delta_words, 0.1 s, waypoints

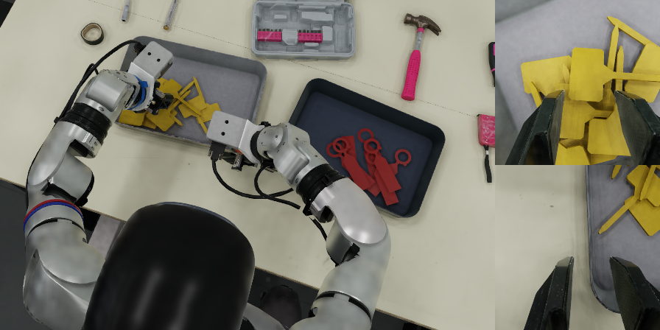R -35 878 315, -57 78 25, 28 -10 95, 28. L -160 892 425, 28 88 39, 81 1 -59, 40. Camera 925, 0 95 31, 100 0 0

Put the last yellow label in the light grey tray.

R right 31 up 33 near 22 tipnear 1 cw 5 tipleft 1 open 2 L left 7 up 19 near 6 tipnear 1 ccw 1 open 1
